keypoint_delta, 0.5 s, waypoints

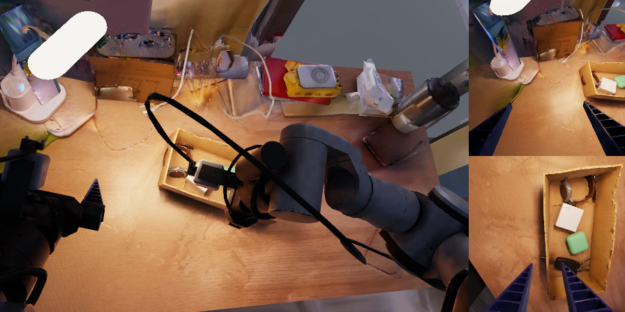R 181 740 183, -15 98 10, 27 -6 96, 43. L -118 635 178, 15 60 78, 99 -2 -17, 103. Camera 871, 23 91 34, 97 -24 0

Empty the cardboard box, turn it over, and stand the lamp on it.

R489539495510502528503495506
